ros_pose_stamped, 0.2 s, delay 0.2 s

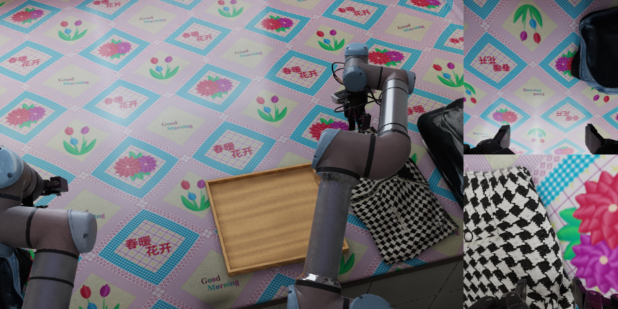R 754 -613 31, -31 -5 -95, 94 16 -31, 57. L 373 388 439, 48 -2 -87, 2 100 -1, 88. Camera -524 133 1500, 65 -15 -75, -22 -97 0
right_pose: {position: {x: 0.7540, y: -0.6132, z: 0.0311}, orientation: {x: -0.638, y: -0.754, z: 0.120, w: 0.101}}
right_gripper: {position: 0.0572}
left_pose: {position: {x: 0.3729, y: 0.3876, z: 0.4394}, orientation: {x: 0.008, y: 0.968, z: -0.007, w: 0.250}}
left_gripper: {position: 0.0876}

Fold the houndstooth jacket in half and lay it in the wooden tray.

right_pose: {position: {x: 0.7550, y: -0.6178, z: 0.0280}, orientation: {x: -0.638, y: -0.754, z: 0.117, w: 0.103}}
right_gripper: {position: 0.0574}
